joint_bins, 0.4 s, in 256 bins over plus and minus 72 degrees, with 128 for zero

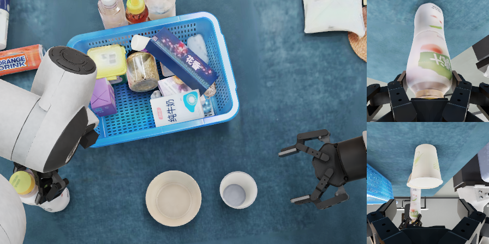R joints 11 2 -34 -155 52 105 -24, 303 -195 148, -10 86 -49, -99 -11 1, 85. L joints 7 -6 -13 -148 24 113 -15, 323 299 173, -38 44 -82, -77 -63 2, 57. Camera 161 22 1031, 29 -2 -96, -8 -100 0

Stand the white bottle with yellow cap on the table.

128 128 128 128 128 128 128 255 128 128 128 128 128 127 127 120
